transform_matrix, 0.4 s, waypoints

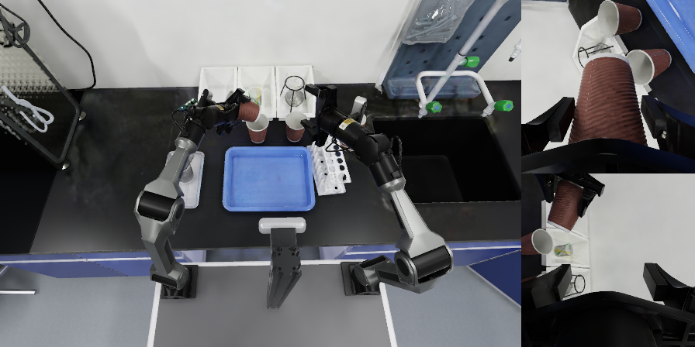R 377 -103 429, 79 54 -30, 39 -6 92, 85. L 493 87 277, 64 -46 -62, -42 47 -78, 75. Camera -144 33 1047, 46 -1 -89, -2 -100 0
right matrix: -0.474 0.389 0.790 0.377 0.842 -0.062 0.535 -0.103 0.257 0.919 -0.298 0.429; gripper: 0.085
left matrix: -0.646 -0.421 0.637 0.493 -0.757 0.466 -0.459 0.087 -0.104 -0.778 -0.620 0.277; gripper: 0.075

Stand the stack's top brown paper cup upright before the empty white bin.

right matrix: -0.471 0.422 0.775 0.380 0.841 -0.050 0.539 -0.100 0.266 0.905 -0.332 0.418; gripper: 0.086
left matrix: -0.644 -0.413 0.644 0.509 -0.703 0.650 -0.287 0.113 -0.300 -0.638 -0.709 0.228; gripper: 0.074
